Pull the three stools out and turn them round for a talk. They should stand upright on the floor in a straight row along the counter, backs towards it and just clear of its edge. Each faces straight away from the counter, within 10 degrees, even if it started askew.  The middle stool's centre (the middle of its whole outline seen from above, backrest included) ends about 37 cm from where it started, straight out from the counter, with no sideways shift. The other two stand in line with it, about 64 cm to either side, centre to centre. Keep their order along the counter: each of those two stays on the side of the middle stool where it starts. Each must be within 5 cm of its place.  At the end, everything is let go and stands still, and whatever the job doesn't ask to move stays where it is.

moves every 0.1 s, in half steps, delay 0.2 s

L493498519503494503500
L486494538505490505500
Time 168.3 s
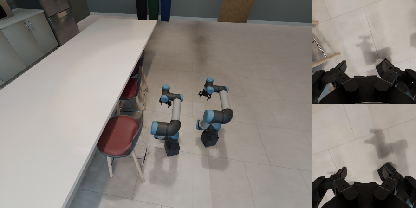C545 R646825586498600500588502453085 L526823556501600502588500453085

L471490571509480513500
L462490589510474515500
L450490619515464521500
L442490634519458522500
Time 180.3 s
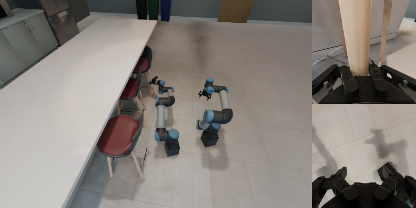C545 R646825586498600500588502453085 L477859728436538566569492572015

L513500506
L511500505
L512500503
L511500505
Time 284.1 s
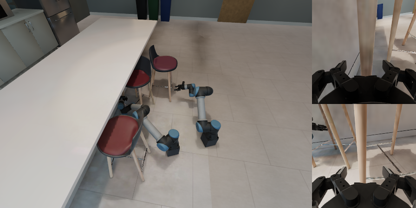C545 R569872698409535524529509595084 L380867650491529595599515505085

L503508530500500500471
L503506521500500500485
L505502512500500500460
L504502507500500500460
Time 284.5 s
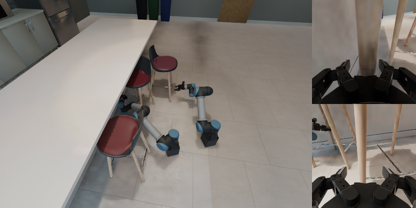C545 R569872698409535524529509595084 L379869657491529595599515505062

L505500505500500500462
L505500505500500500476
L503500503500500500490
hold
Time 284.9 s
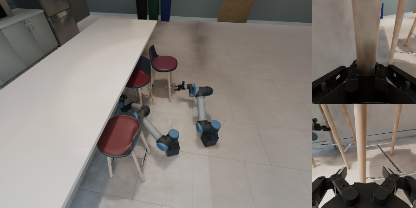C545 R569872698409535524529509595084 L379870658491529595599515505020

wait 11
L501498498
L499496496
L500494492
L499492489498498499500
L497490487
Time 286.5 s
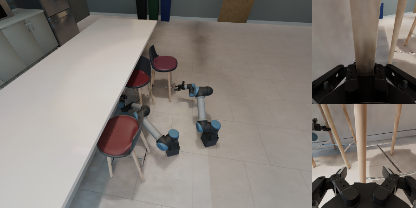C545 R569872698409535524529509595084 L380870658491529595599515505015

L495490486500496500500
L495488486
L494486484502494501500
L494486484
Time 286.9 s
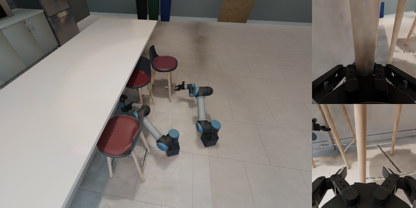C545 R569872698409535524529509595084 L380870657490530595599514506015

L492484483501494502500
L493484486
L492482483
L494482484502496501500
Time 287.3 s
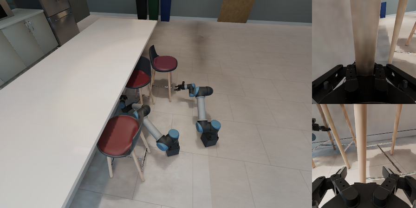C545 R569872698409535524529509595084 L380870655487530595599514509015

L492480481
L492482481501494502500
L492482483
L492482481501494502500
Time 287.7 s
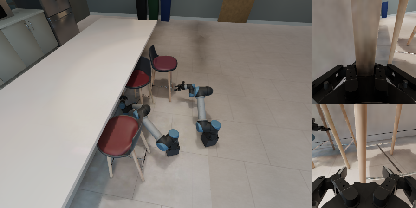C545 R569872698409535524529509595084 L380870652485530594598514511015

L494482484
L494480482501494502500
L494480484
L492478481501496502500
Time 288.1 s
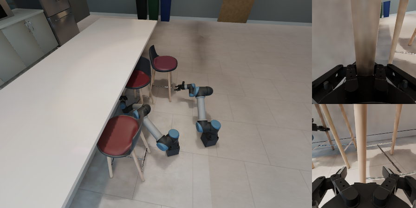C545 R569872698409535524529509595084 L381869650483530594598514513015

L494480482502496501500
L493480480504494501500
L493482480503494503500
L492482481
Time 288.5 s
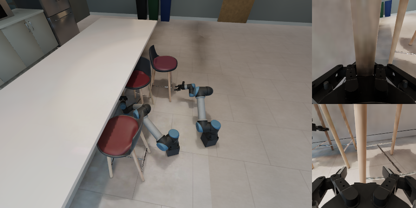C545 R569872698409535524529509595084 L381869648481530593598514515015

L492484481501496502500
L492484481
L491484479502494501500
L491484479
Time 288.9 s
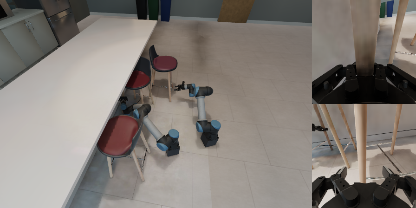C545 R569872698409535524529509595084 L381869646479530593597515517015

L493482478501494502500
L493482478
L493482478501494502500
L493482480502494501500
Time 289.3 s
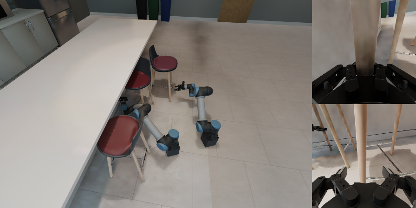C545 R569872698409535524529509595084 L381868643477530593597515520015

L493480480501494502500
L495480480
L495480480501496502500
L493480478502494501500
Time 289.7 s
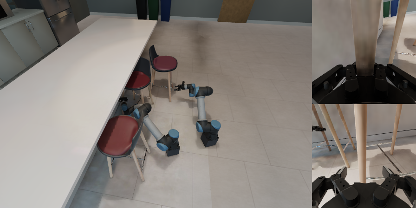C545 R569872698409535524529509595084 L381868640474530592596515522015

L493480478501494502500
L495480478503494503500
L495482478503494503500
L493482478502494501500
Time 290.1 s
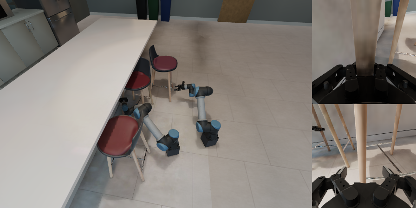C545 R569872698409535524529509595084 L382867638472530591596515525015

L493482480
L493484478501496502500
L493484478501494502500
L496482476501494502500
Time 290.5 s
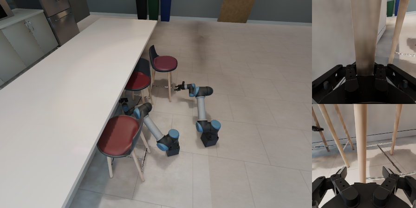C545 R569872698409535524529509595084 L382867635470530590595514527015

L496482476501494502500
L496482476501494502500
L495484478501494502500
L495482478502494501500
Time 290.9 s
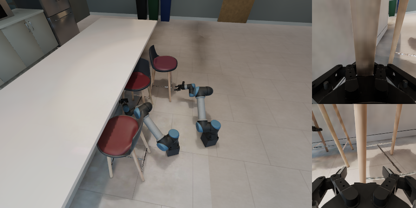C545 R569872698409535524529509595084 L383867632467530590594515530015

L495482478503494503500
L496482476501494502500
L496484476501494502500
L498484477
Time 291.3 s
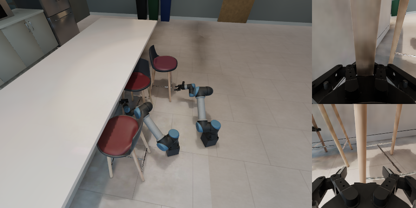C545 R569872698409535524529509595084 L383866629464530588593515533015

L496484476504494501500
L496484476501494502500
L496484476501494502500
L496484482
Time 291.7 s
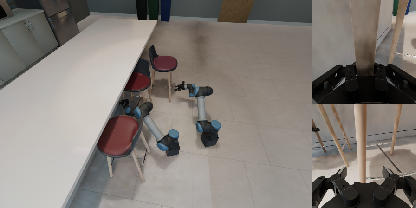C545 R569872698409535524529509595084 L384866625462530588593515535015

L496482484
L496482484501496502500
L496484482
L496484482501494502500
